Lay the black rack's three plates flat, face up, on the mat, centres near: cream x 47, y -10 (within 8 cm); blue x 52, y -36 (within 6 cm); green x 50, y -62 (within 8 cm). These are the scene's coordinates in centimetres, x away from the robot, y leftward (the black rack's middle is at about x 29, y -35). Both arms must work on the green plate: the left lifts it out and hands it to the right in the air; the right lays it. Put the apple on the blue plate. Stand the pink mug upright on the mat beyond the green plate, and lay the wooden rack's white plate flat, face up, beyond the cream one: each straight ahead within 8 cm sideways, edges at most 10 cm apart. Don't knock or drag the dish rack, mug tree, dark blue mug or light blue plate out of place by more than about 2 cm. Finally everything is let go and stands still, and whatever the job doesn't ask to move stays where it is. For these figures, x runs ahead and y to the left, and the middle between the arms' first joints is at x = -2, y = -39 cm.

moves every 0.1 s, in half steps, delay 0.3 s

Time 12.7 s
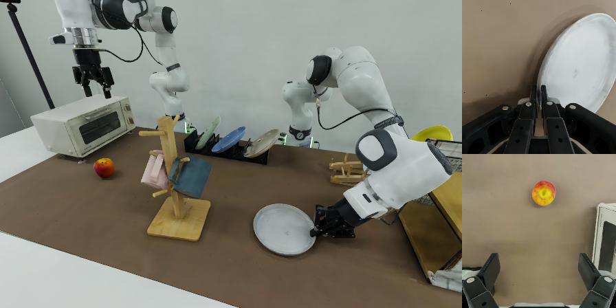C530 R381556445500600494406502534088e408489566 L560628354450585517418447523007e600533457

L468494501500506510494
L468494501500506510494
L468494501500506510494
L468494501500506510494
L468494501500506510494
L471494501500506510494
L480494502500506507494
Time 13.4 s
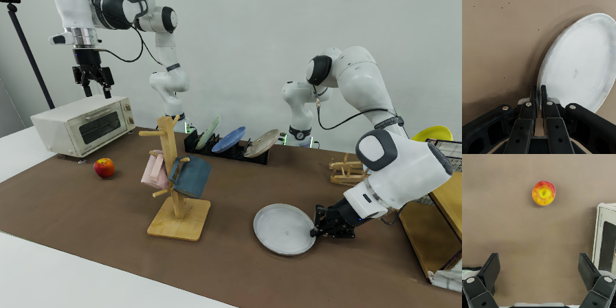C530 R381556445500600494406502534088e408489566 L560628354450585517419447524007e600533456

L485494503499504506494
L486494505501504504494
L488494504
L488494504
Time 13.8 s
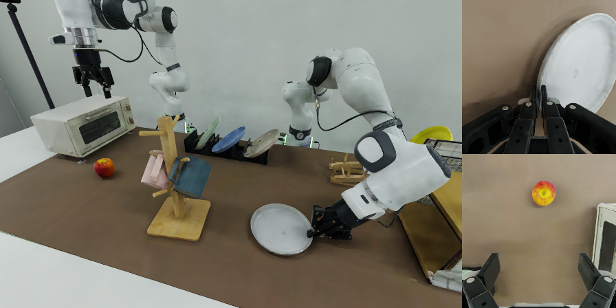C530 R381556445500600494406502534088e408489566 L558629353448584517420445525007e600534456

L488494504
L489494505
L489494505
L489494505
L491494504
L491494504
L494494505
L495494504
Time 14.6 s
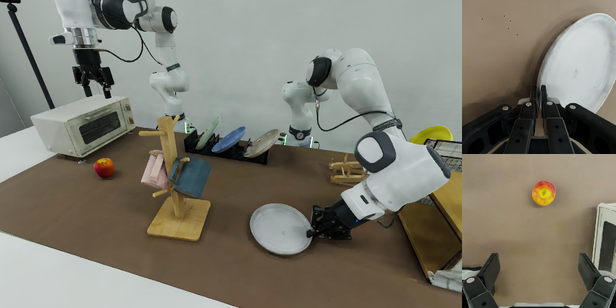C530 R381556445500600494406502534088e408489566 L557629353448583518421445525007e600534456

L495494504
L495494504
L495494504
L495494504
L497494502
L498494501
L498494501
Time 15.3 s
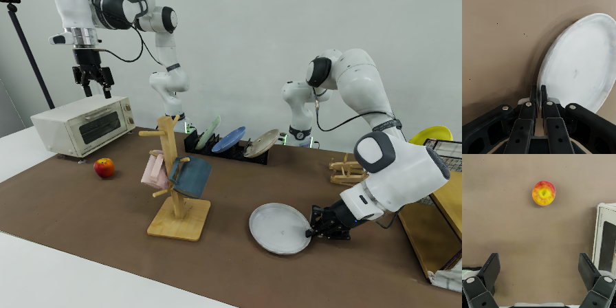C530 R381556445500600494406502534088e408489566 L556629354447583518421444526007e599535456

L500494500
L500494500
L500494500
L500494500
L500494500
L500494500
L500494500
L500492500500500500515
L502490499500500500515
L509474496500500500520
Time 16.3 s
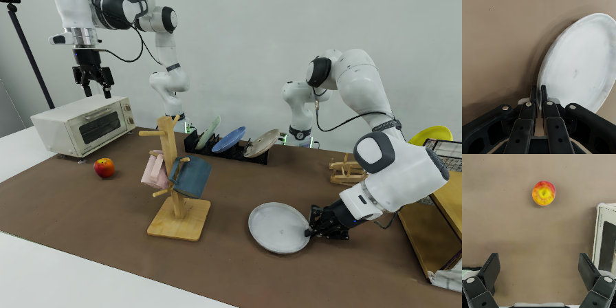C530 R381556445500600494406502534088e408489566 L556629354447583519421444526007e599535456

L523464494499500498511
L531434492499498498507
L540408491
L526392523498498494500
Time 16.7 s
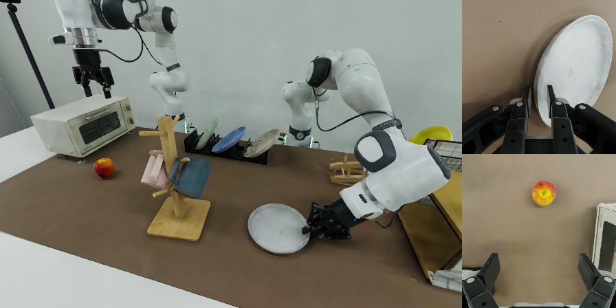C530 R381556445500600494406502534088e408489566 L556626354446582519422443526027e600534456

L511386556499496488500
L492412587498496484500
L482440612500496480500
L478464622499494478500
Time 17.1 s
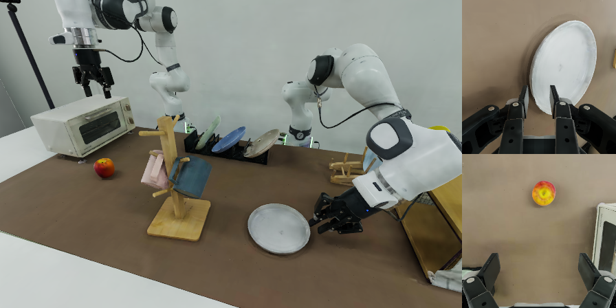C530 R381556445500600494406502534088e408489566 L559614352446582517423443528030e601530459

L490486596498492480500
L496494597495492479500
L499494597494492477500
L497492606492492476500
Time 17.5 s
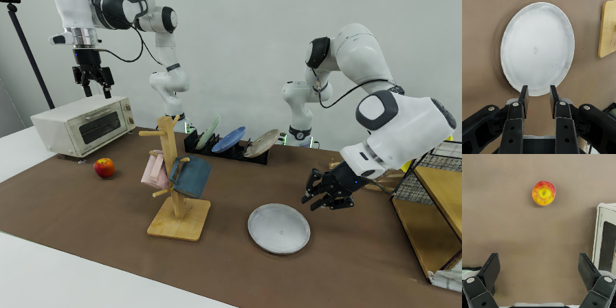C530 R381556445500600494406502534088e408489566 L553605365449584519421445529030e599517467

L503492586494492477500
L501488590494492477500
L501488593492492479500
L497488601491492477500
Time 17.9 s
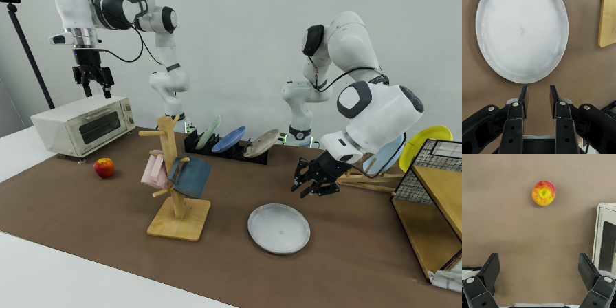C530 R381556445500600494406502534088e408489566 L549604376453586518419450529030e596508477

L501490583492492479500
L501488586492492479500
L500488589489492478500
L497488598489492478500
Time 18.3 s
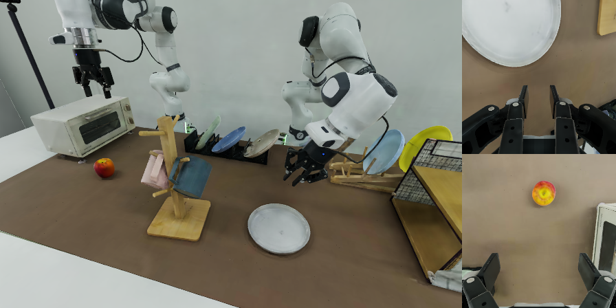C530 R381556445500600494406502534088e408489566 L545602387457589517416454528030e595501486

L503490579490492480500
L501488583490492480500
L502488585488492479500
L496488594488494479500
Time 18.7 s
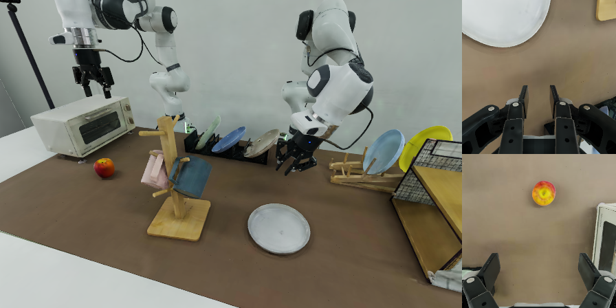C530 R381556445500600494406502534088e408489566 L541600398462591516413459528030e593496496

L504492576489494481500
L503490579489494481505
L503488582488492479505
L499488590488492479500
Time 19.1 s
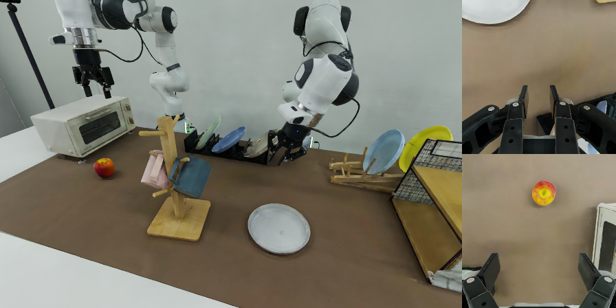C530 R381556445500600494406502534088e408489566 L537598409467593515411464529030e593492506

L503490572487492482500
L502490575485492483500
L504490576484492482500
L499490587486492481500
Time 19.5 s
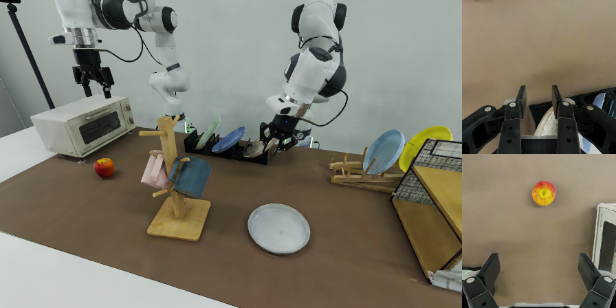C530 R381556445500600494406502534088e408489566 L534595420472595514409469528035e593489515

L504492566485494483500
L503490569485494483500
L503490572485494483500
L498490583484492482500
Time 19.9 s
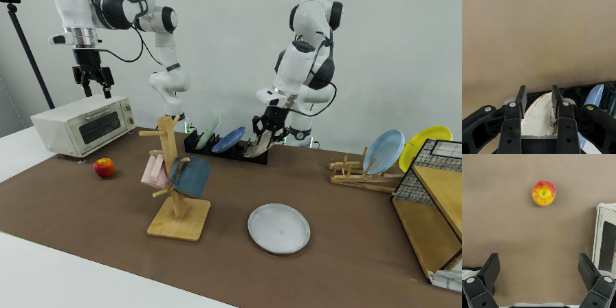C530 R381556445500600494406502534088e408489566 L530593431477597512408474528035e593488524

L504492566487494485500
L504490571485494483500
L507488574487494482500
L503488586487492482500
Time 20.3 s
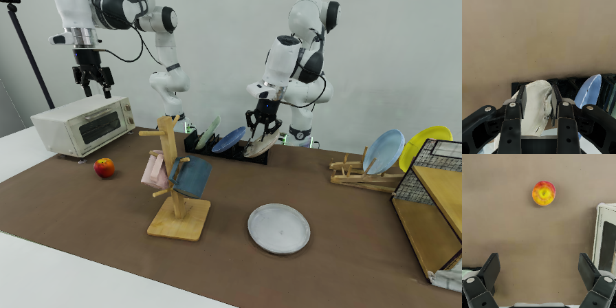C530 R381556445500600494406502534088e408489566 L526591441482598510406479529035e594488533

L508490569488494484500
L509490570488494484500
L510490575488494484500
L504488584489492481500
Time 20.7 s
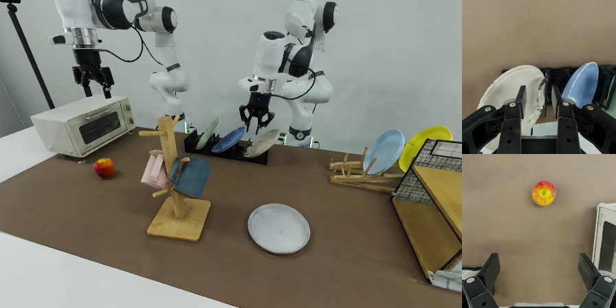C530 R381556445500600494406502534088e408489566 L522589452486599507405485529035e595489541

L510492565488494484500
L511498559488494484500
L513506552488494487500
L514512549489492485500
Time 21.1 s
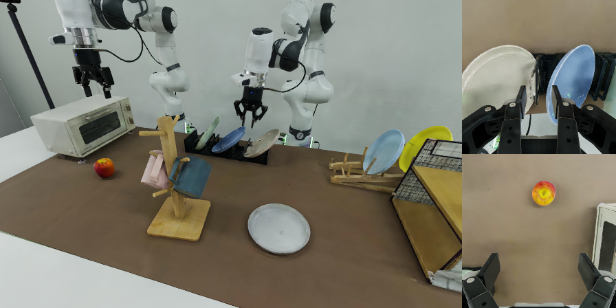C530 R381556445500600494406502534088e408489566 L518587463491599506405490529035e597490548

L513512545489494488500
L514512537489494488500
L518508524490494490500
L522514514490494493500
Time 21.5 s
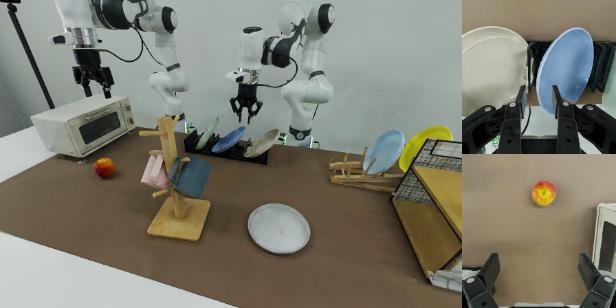C530 R381556445500600494406502534088e408489566 L516588471496600505404494528035e598491553

L524518505490494493500
L526522501491494494500
L522524499491494494500
L519526496489494495500
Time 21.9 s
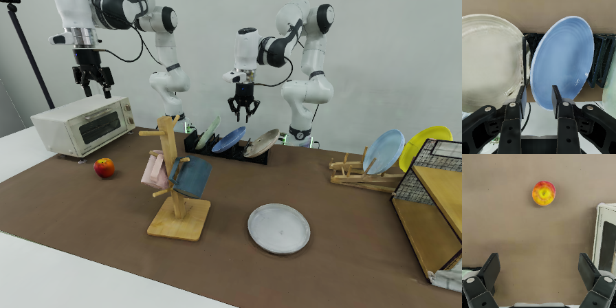C530 R381556445500600494406502534088e408489566 L515589475498600504404497528035e598492555

L516526495489494495500
L514522492489494498500
L513516488489494498500
L512512486487496499500
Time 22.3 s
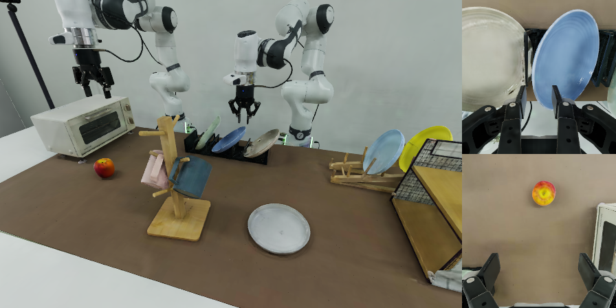C530 R381556445500600494406502534088e408489566 L516591476500600505404498528035e598492555

L509510486487496499500
L509510486487496499500
L511512487489496498500
L511512487489496498500
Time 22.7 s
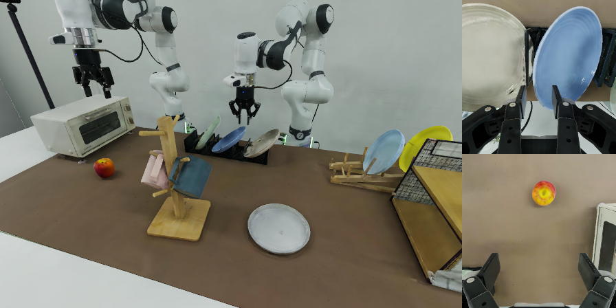C530 R381556445500600494406502534088e408489566 L516592477500600505404498528035e598492555

L512510486489496498500
L512510486490494500500
L512510486490494500500
L512510486490494500500
L512510486490494500500
L512510486490494500500
L512508489490496500500
L510504493492498499500
L508500497494500499500
L506496498
L505496496
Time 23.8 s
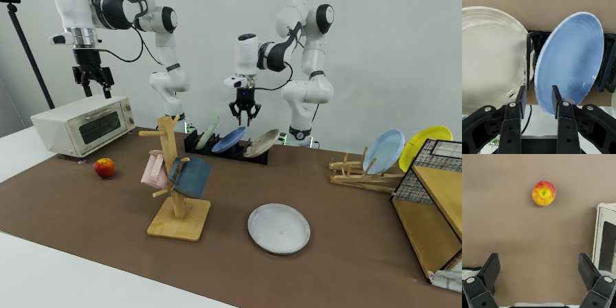C530 R381556445500600494406502534088e408489566 L517594475500600502403499526035e598492555

L505496496
L505498496
L505498496
L505498496
L505496496
L505496496
L503496498
L503498498
L504498499
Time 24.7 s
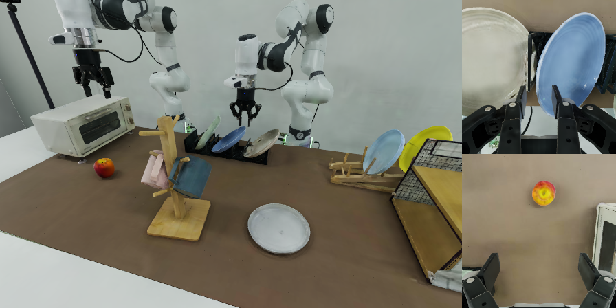C530 R381556445500600494406502534088e408489566 L517594475500600501403499526035e599492556

hold
hold
hold
hold
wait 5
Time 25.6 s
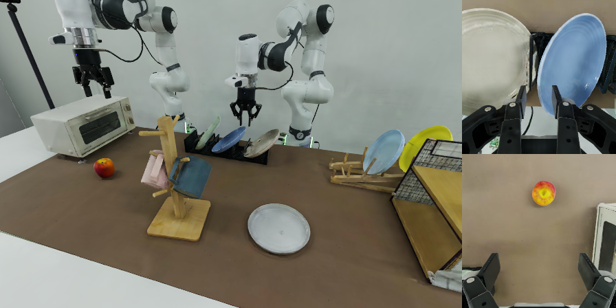C530 R381556445500600494406502534088e408489566 L518593475500600501403500526035e599492556

L499514498
L499528498
L500540500
L497546502
L494544502
L490540503
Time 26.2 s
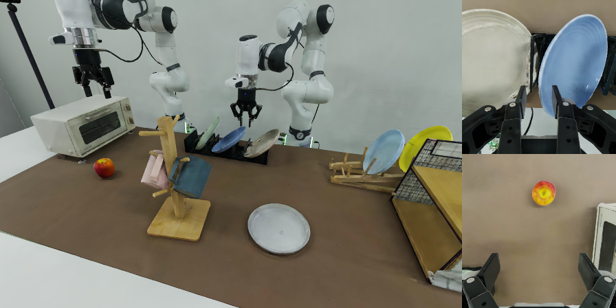C530 R381556445500600494406502534088e408489566 L519595474500600500403500526035e599492556

L490532503502500499492
L490526503502500499492
L490518503502500499488
L490514503502500499495
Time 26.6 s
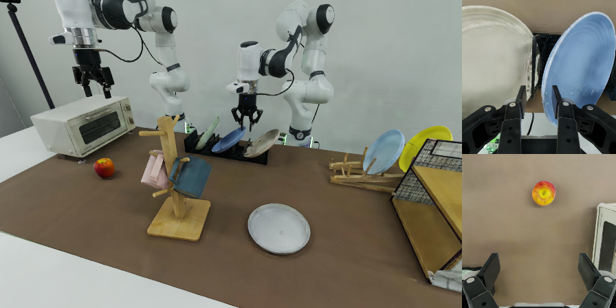C530 R381556445500600494406502534088e408489566 L519600474500600499403500526033e599492555

L490512503502500499475
L491510501502500499479
L491510501502500499481
L491510501502500499492
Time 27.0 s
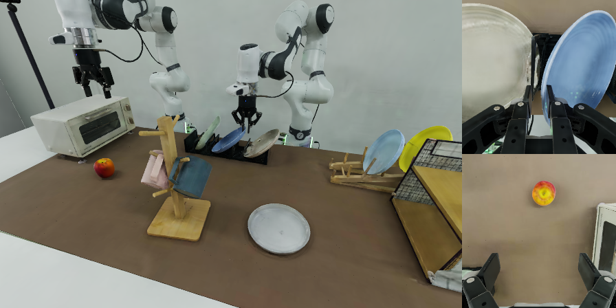C530 R381556445500600494406502534088e408489566 L519601475500600499403500526019e598491554

L491510501503500500495
L491510501503500500495
L491510501503500500495
L491510501
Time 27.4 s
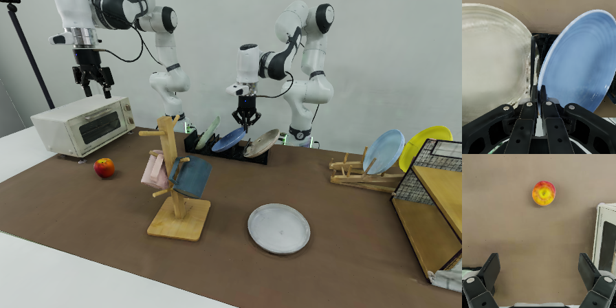C530 R381556445500600494406502534088e408489566 L519602475500600499403500526005e598491554

L491510501
L491510501
L491508501
L503496498
L516482495
L531464492
L545448487
L559422487
L567400486
L562374490
L555356490500506497495
L543368494499506496495
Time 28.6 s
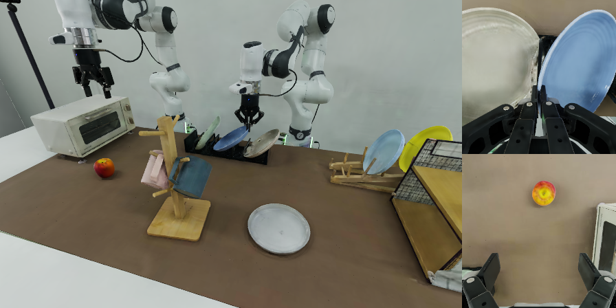C530 R381556445500600494406502534088e408489566 L523597472499600500403499524005e600492556

L535388497500506497495
L528424502
L525452504
L524468505502504496495
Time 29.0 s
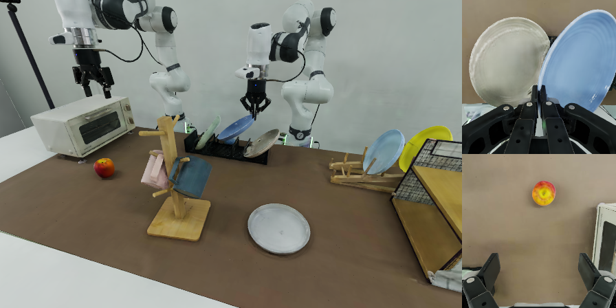C530 R381556445500600494406502534088e408489566 L528581470499600499403499524005e604494562

L522472504502504496495
L522472504502504496495
L522472504502504496495
L521472505
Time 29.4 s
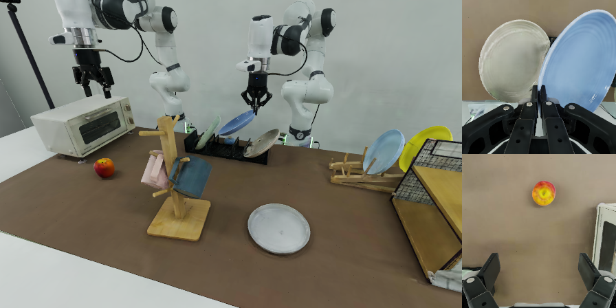C530 R381556445500600494406502534088e408489566 L528579470499600499403499524005e604495563

L521472505
L518476504
L516480505
L517482507
L517482507
L517482507
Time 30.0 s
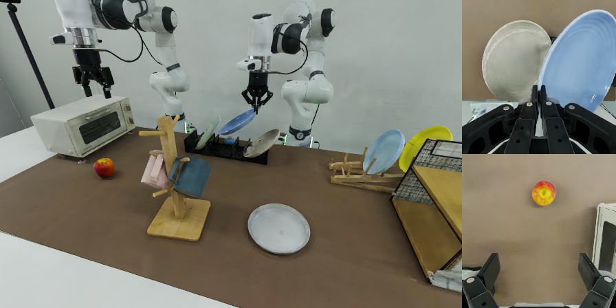C530 R381556445500600494406502534088e408489566 L529577470499600499403499525005e604495563

L516482505
L516482505
L514484505
L511486505
L511488505
L510488503
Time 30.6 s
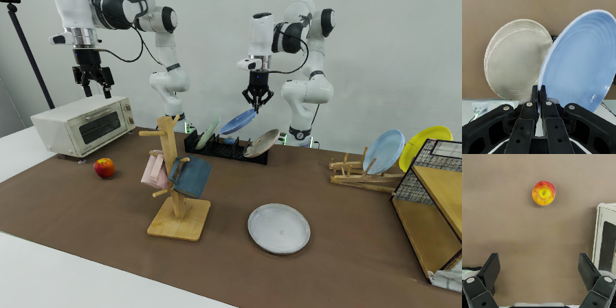C530 R381556445500600494406502534088e408489566 L530577470500600499403500525005e604495563

L510490503
L510490503
L510490503
L510490503
L510490503
L508490501
L506492501
L503494500
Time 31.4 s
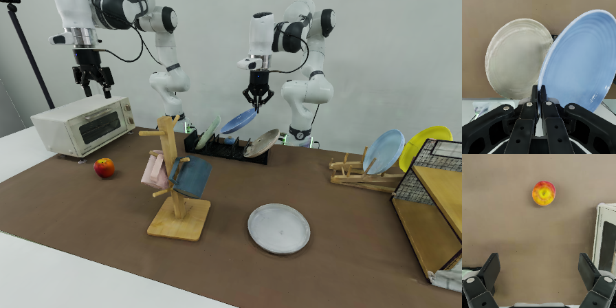C530 R381556445500600494406502534088e408489566 L530576470500600500403500526005e605495564

L501498502
hold
hold
hold
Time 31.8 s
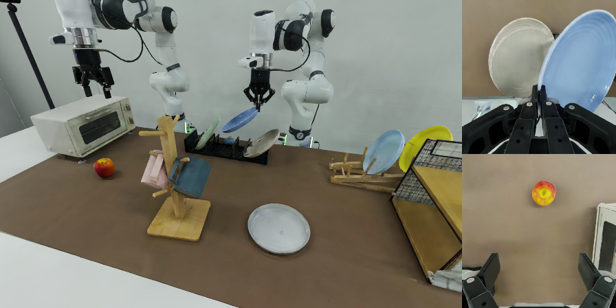C530 R381556445500600494406502534088e408489566 L531575470500600500403500526005e605495564

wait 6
L509510481502500506495
L520518463503500510495
L523530439505500516495
L519542420506500523495
L509552410507500527495
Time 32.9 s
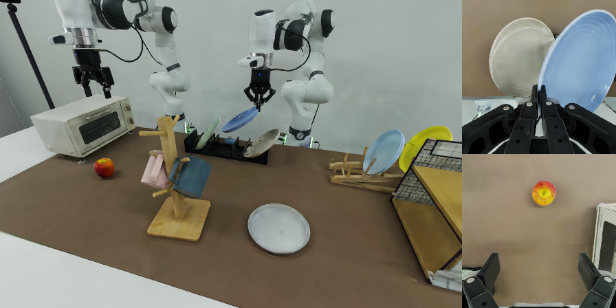C530 R381556445500600494406502534088e408489566 L532575469499600501403499526005e605495564

L489560409507500530495
L470562411508498531495
L457564413509498533495
L460548438506498525495
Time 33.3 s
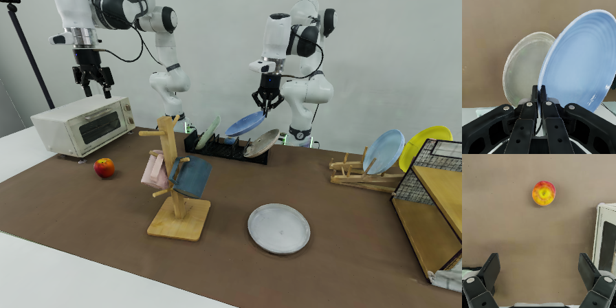C530 R381556445500600494406502534088e408489566 L538580458490599503404490527005e604493558

L450546438508498524495
L440542435506498525495
L430546427506498528495
L441538439505498524495
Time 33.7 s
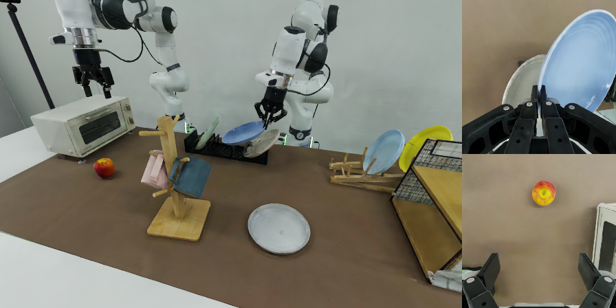C530 R381556445500600494406502534088e408489566 L535588448480598507406478526005e601489546

L437542440506498523495
L428544438506498523495
L419546433506498525495
L431538446504498519495
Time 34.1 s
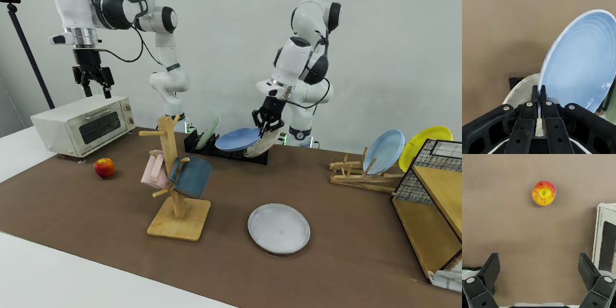C530 R381556445500600494406502534088e408489566 L529593441470595510409469526005e598488535

L429544443505498521495
L423546442504496522495
L416548435504496526495
L431540446504496519495
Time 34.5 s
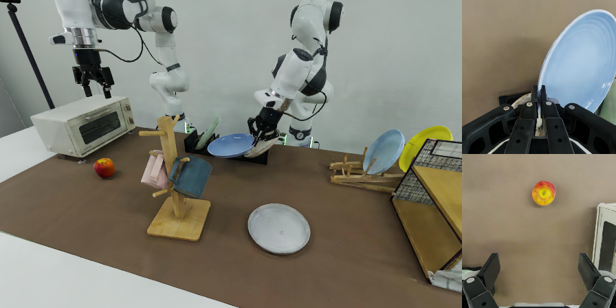C530 R381556445500600494406502534088e408489566 L522598433463592513412461525005e594488523

L434550446504496519495
L433558445504496519495
L428568441502496520495
L442556453502496516495
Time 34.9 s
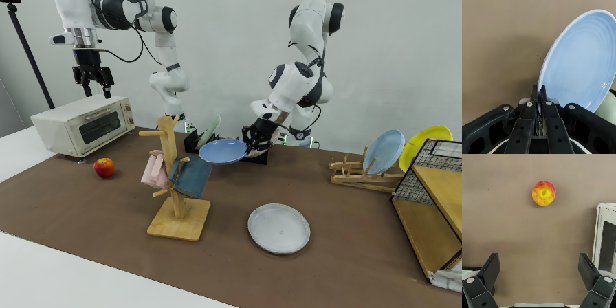C530 R381556445500600494406502534088e408489566 L515604427454588515416452524005e590490512

L450562462501496512495
L460562472501496509495
L465562479500494507495
L467558482500494507495
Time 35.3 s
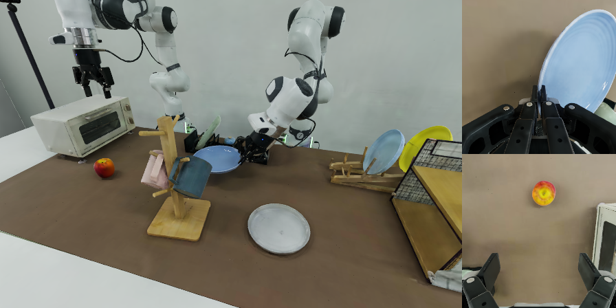C530 R381556445500600494406502534088e408489566 L509612421448584517419446524005e587494502

L469552485499494506495
L471540487499494506495
L473532490498494504495
L474528492498494504495
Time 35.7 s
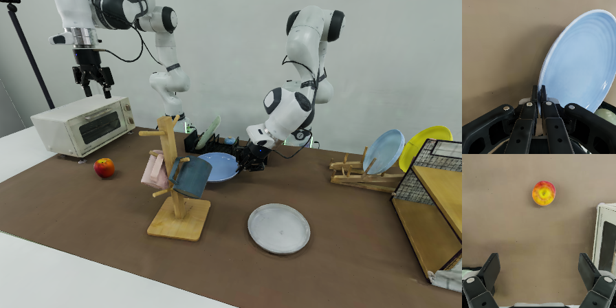C530 R381556445500600494406502534088e408489566 L507619419447583518421444523005e585497496

L476526495498494504495
L479528495498494504495
L479528495497494502495
L479526495497494502495
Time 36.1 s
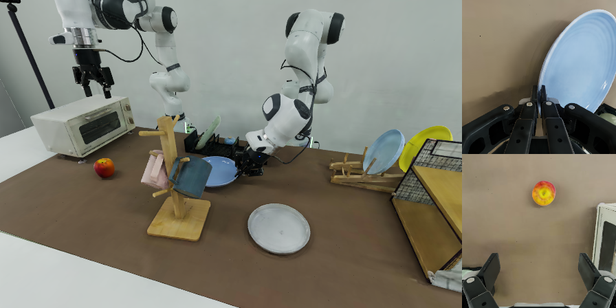C530 R381556445500600494406502534088e408489566 L506623418446582518421443523005e583498493

L480520497498494501495
L480516497500494503495
L480512497500494503495
L480510497497494502495
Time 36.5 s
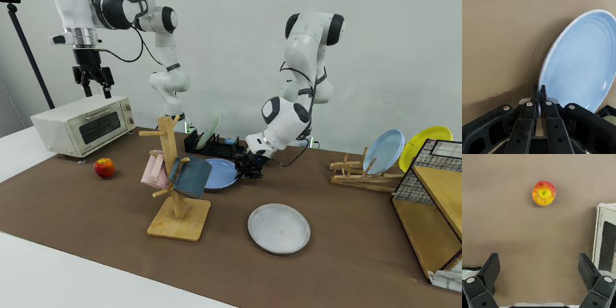C530 R381556445500600494406502534088e408489566 L506625418446582518421443523005e583499492

L480508497497494502495
L480508497497494502495
L482508498500494503495
L482508498500494503495
L482508498500494503495
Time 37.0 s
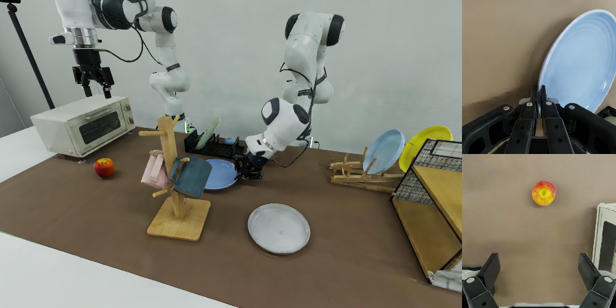C530 R381556445500600494406502534088e408489566 L506626418446582518421443523005e583500491

L482508498500494503495
L482508498500494503495
L483508497
L489508498
L493504497
hold
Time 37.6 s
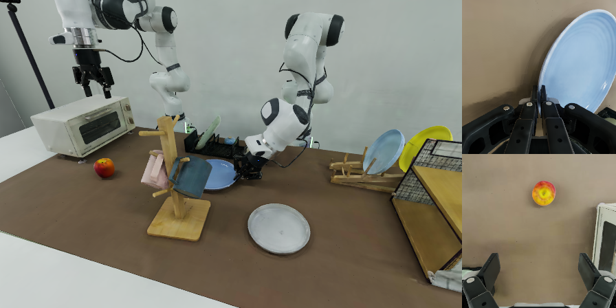C530 R381556445500600494406502534088e408489566 L505626418445582517421442522005e582500491

hold
hold
hold
hold
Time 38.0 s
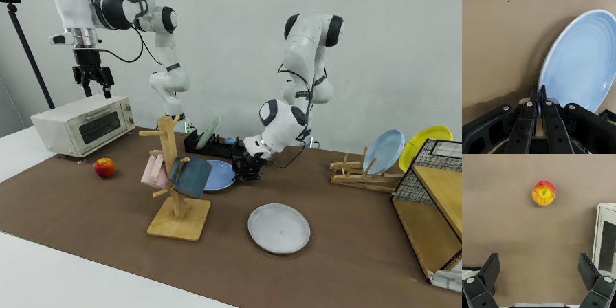C530 R381556445500600494406502534088e408489566 L504627418444582516421442521005e582500490

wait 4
L501498502500500500517
L501496502500500500517
L512480499500500500521
L522464496499500498512
L532428497499500498507
